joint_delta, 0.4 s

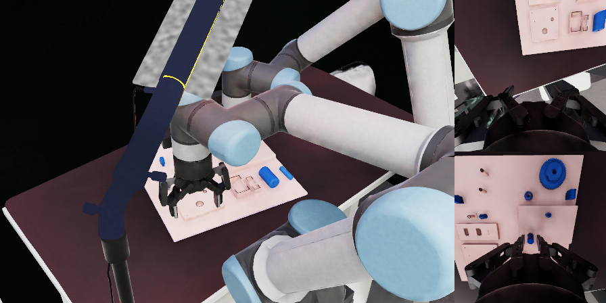R joints -158 -70 115 -135 -90 37, 436 74 60, 1 0 -100, -26 -97 -1, 29. L joints -182 -128 141 -103 -91 19, 225 373 181, 0 -1 -100, -36 -93 1, 85. Camera -401 825 925, 60 -52 -61, -66 -76 -1

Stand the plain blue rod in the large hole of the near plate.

R501506504489500501499
